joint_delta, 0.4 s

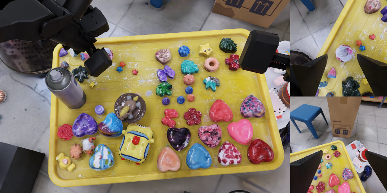R joints 1 70 73 -44 0 1, 354 -306 275, 77 1 -64, 0 -100 -1, 86. L joints -26 108 74 -33 7 16, 375 101 52, 29 -29 -91, -69 -72 0, 62. Camera 70 -109 679, 31 8 -95, 24 -97 0

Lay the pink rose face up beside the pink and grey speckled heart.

L498511493521500505499
